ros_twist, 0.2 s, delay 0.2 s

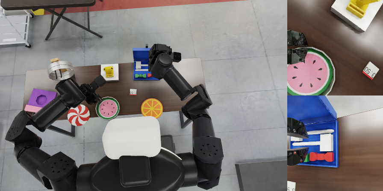R 585 -112 73, 10 22 -97, -99 12 -8, 22. L 422 200 42, 13 -22 -97, -86 -50 0, 3. Camera 38 -32 1269, 30 -2 -95, -11 -99 -1

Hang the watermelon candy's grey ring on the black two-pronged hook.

right_twist: {linear: {x: 0.000, y: 0.000, z: 0.000}, angular: {x: 0.00, y: 0.00, z: 0.00}}
right_gripper: {position: 0.023}
left_twist: {linear: {x: -0.001, y: -0.001, z: 0.024}, angular: {x: 0.00, y: 0.00, z: 0.00}}
left_gripper: {position: 0.000}
